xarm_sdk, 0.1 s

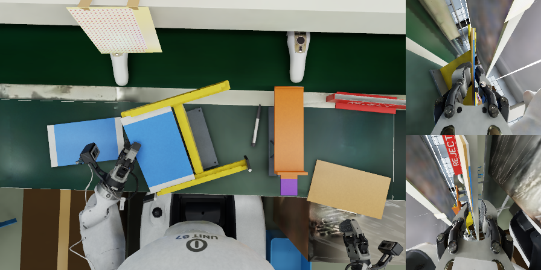R 38 -493 4, 96 11 -24, -25 6 -97, 26. L 291 183 151, 81 -52 26, -37 -12 92, 6. Camera 298 -12 962, 3 1 -100, 0 -100 -1
right.set_servo_cartesian([37.9, -492.6, 4.3, -103.8, 5.1, -84.5])
right.set_gripper_position(187)
left.set_servo_cartesian([290.8, 183.5, 151.3, 73.9, -16.9, 62.2])
left.set_gripper_position(46)

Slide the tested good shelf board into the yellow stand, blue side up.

right.set_servo_cartesian([37.7, -492.8, 4.5, -103.7, 5.0, -84.5])
right.set_gripper_position(190)
left.set_servo_cartesian([292.5, 175.6, 151.1, 74.0, -17.1, 61.8])
left.set_gripper_position(0)
